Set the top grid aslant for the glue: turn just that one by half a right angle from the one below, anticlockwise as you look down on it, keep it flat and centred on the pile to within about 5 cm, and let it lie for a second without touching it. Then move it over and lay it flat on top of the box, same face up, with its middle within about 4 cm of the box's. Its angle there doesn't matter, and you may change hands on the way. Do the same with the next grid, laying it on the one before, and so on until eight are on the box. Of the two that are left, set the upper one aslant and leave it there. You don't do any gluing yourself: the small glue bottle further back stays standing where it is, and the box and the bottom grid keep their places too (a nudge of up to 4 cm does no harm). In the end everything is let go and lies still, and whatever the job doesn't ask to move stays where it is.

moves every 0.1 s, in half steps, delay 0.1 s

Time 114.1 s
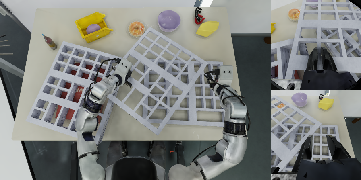C575 R580676314499562578600500501035e574648236 L488688324546566559580498440008e448662260

R482536506 L432474515509494495493
R464540512 L432472512509494495493
R453548516 L426472509509492495493
R447550514502500501500 L428472509509492495493
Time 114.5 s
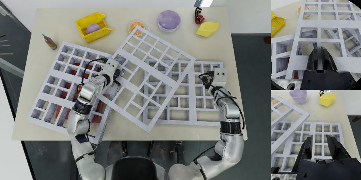C575 R576684315500563578600499501035e574652236 L475688324543566561583498444008e440662257

R446548516 L428470506511492496493
R449548515 L429470502511494496493
R452546515502502501500 L430472500511494496493
R455546515 L432472499511494496493
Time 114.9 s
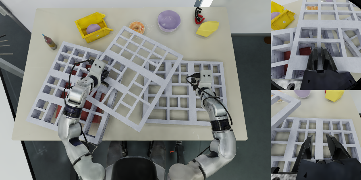C575 R568694317500563578600500501035e573658238 L461688323540566563586497449008e433661253

R452554515 L427470498511492496493
R453556514501502498500 L426468497513492497493
R463546514 L431468493511492496493
R467542512 L425466491513492497493
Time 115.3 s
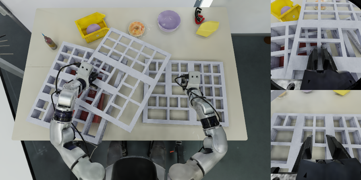C575 R559704319499563578600501500035e570664241 L448689320536567565588497453008e427660248

R474536510 L431468490513494497493
R488528506 L429468489513494497493
R495524503 L424468485513492497493
R502518501 L426468484513492497493
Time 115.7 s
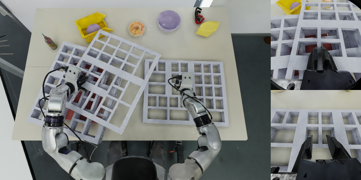C575 R554710320501563578600501499035e567669242 L435688316534567566590497457008e423659242

R499518502 L428468481513492497493
R499518502 L427468480513492497493
R496518502 L427466480514492498493
R499516502 L428466478514492498493
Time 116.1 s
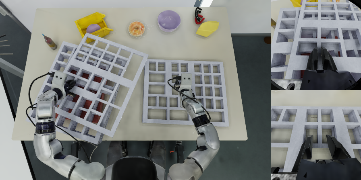C575 R555713320501562578600500498035e566670242 L422689311530567568593497462008e419657236

R499512502 L429468474514492498493
R497512500 L432466473513492497493
R497508500 L436464474514492498493
R496508499 L444466478513494500493
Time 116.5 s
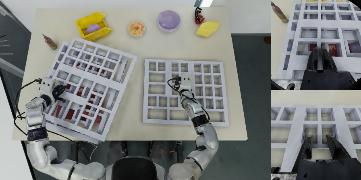C575 R555714321501562579600500498035e566671242 L411689304527567570594497466008e417655230

R497506497 L450464483513496500493
R497506497 L459466487513496500493
R497506497 L462468490512496502493
R497506497 L468470492512496502493
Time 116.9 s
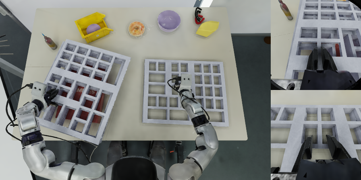C575 R555715321501562579600500498035e566671242 L404688300526566571595496469008e416654227

R497506497 L483474502513498500493
R497506497 L486482504512498502493
R497504497 L491484508512498502493
R497504497 L492488509512500502493
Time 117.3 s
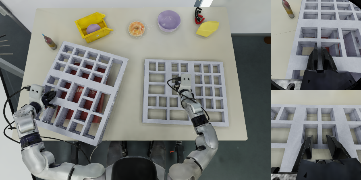C575 R555715321501562579600500498035e566671242 L401689298526566571595496469008e416654226

R497504497 L494490508510500500493
R498504499 L494490508510498500493
R498504499 L493486505507498501493
R498504499 L493484505507498501493
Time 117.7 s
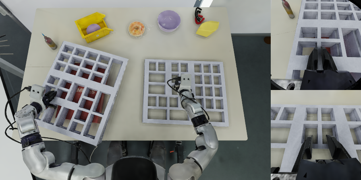C575 R555715321502562579600500498035e566671242 L401691299526565572595497469008e415655226

L493484505507498501493
L493482505507498501493
L493482505507498501493
L493482505507498501493
L493484505507500501493
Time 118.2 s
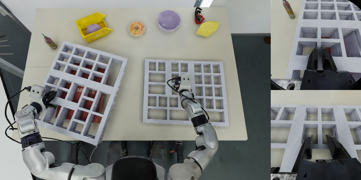C575 R555715321502562579600500498035e566671243 L401691299525564572595497470008e415655226

L495486503
L496488502
L502492501
L500496500
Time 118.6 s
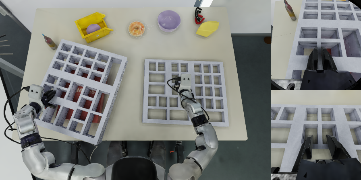C575 R555715321501562579600500498035e566671243 L400689299525562574595498470008e415655226

hold
hold
hold
hold
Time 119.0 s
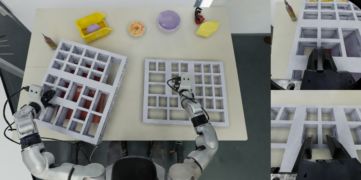C575 R555715321501562579600500498035e565671243 L400689299525562574595498470008e415655226

R501502506499502502485 L500508500
R504502514499504502485 L500516500
R510502510500506500485 L500514500
R509502505500504500491 L503510503
